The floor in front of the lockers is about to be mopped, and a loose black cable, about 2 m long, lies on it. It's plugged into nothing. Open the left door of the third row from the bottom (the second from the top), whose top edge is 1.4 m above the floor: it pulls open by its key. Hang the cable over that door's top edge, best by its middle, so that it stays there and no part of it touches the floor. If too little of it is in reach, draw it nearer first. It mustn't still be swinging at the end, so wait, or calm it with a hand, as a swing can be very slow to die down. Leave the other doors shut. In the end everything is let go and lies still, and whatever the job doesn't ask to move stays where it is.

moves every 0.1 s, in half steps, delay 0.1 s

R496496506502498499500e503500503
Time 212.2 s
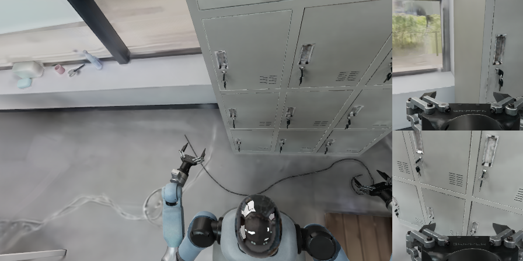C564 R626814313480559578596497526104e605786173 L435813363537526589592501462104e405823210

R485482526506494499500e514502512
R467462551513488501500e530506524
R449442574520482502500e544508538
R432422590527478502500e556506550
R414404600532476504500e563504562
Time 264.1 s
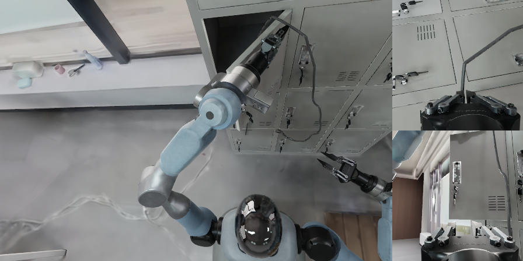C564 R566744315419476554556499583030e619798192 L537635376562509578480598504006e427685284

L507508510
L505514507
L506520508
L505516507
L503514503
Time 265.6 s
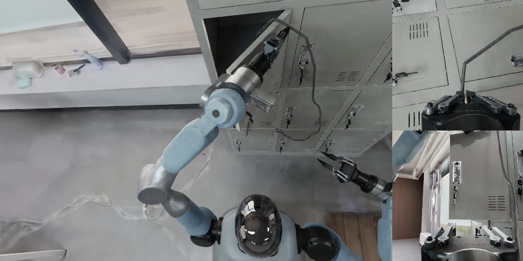C564 R566744315419476554556499583030e619798192 L538640378561508578481598505006e426687286

L504506500
L504504500
L504504498
L504502498
hold
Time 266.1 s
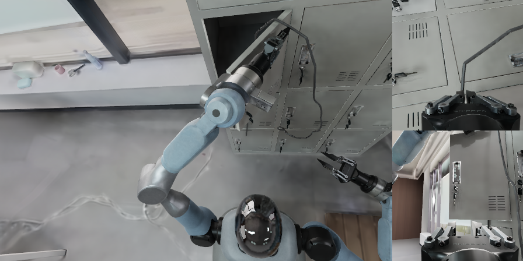C564 R566744315419476554556499583030e619798192 L538640378561508578481598505006e426687286

hold
hold
hold
hold
hold
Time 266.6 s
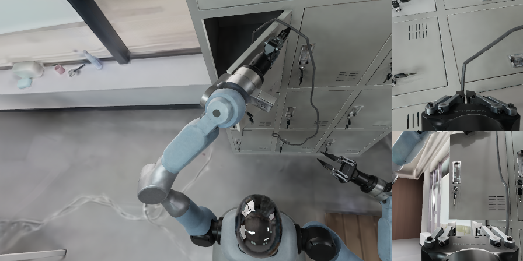C564 R566744315419476554556499583030e619798192 L538640378562509578481598505006e426687286

hold
hold
hold
hold
L500502500500498500514
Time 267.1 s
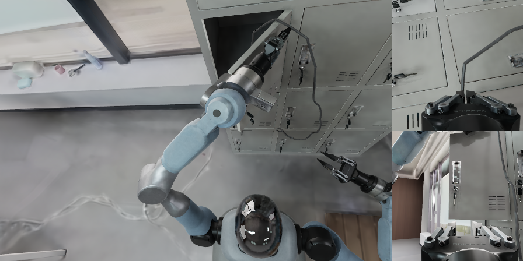C564 R566744315419476554556499583030e619798192 L539640378562509578481598505006e426687286

L502504499498498501508
L501502497500500500519
L494496501502498499513
L492496501502498499524
L492498501501498497517
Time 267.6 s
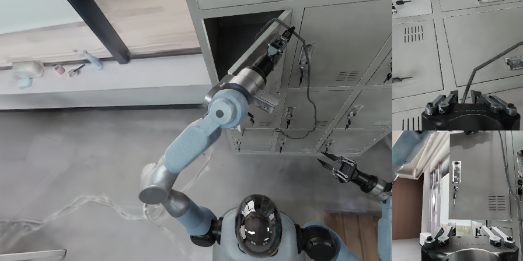C564 R566744315419476554556499583030e619798192 L540643377562511578479598503031e426687286

L490498502501498497523
L490498502501498497515
L476490480501498497509
L464482457
L455472441
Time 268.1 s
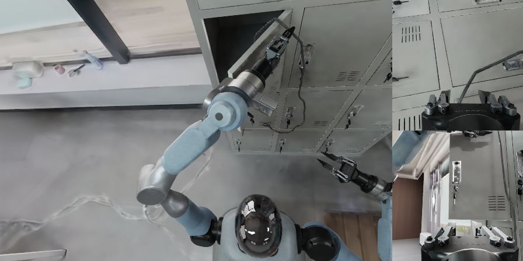C564 R566744315419476554556499583030e619798192 L537644373561511578479598502053e423687284

L457474436
L459478444
L462478447
L464480452
L469480457
